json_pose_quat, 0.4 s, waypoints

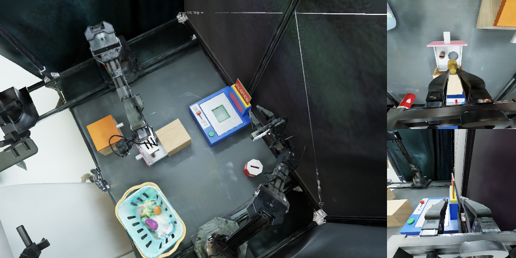R 381 -89 201, 2 100 0, 100 -2 0, 29. L -43 26 121, 0 -2 -100, -6 100 -2, 18. Camera -33 -301 1193, 15 26 -95, 86 -50 0
{"right": {"position": [0.381, -0.089, 0.201], "rotation": [0.496, -0.504, -0.496, -0.504], "gripper": 0.029}, "left": {"position": [-0.043, 0.026, 0.121], "rotation": [0.002, 0.031, -0.999, 0.010], "gripper": 0.018}}

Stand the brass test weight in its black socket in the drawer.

{"right": {"gripper": 0.030}, "left": {"position": [-0.046, 0.031, 0.096], "rotation": [-0.002, 0.028, -1.000, 0.000], "gripper": 0.011}}
